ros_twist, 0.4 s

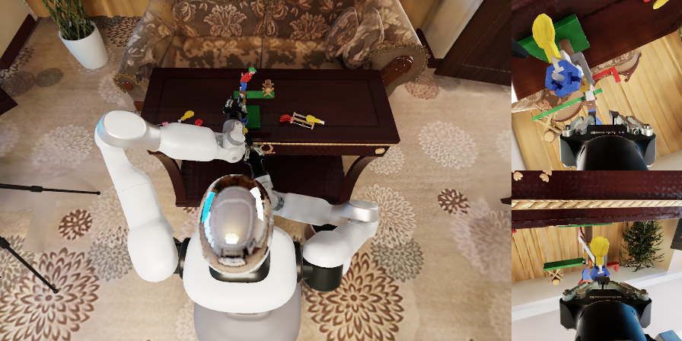R 554 20 92, 88 34 33, -36 93 -1, 0. L 675 63 190, 98 2 -18, 5 93 37, 25. Camera -162 -37 1054, 49 1 -87, 3 -100 1

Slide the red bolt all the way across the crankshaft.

right_twist: {linear: {x: 0.004, y: 0.000, z: 0.000}, angular: {x: 0.00, y: 0.00, z: 0.00}}
right_gripper: {position: 0.000}
left_twist: {linear: {x: -0.015, y: 0.099, z: -0.026}, angular: {x: -0.23, y: -0.01, z: -0.65}}
left_gripper: {position: 0.028}
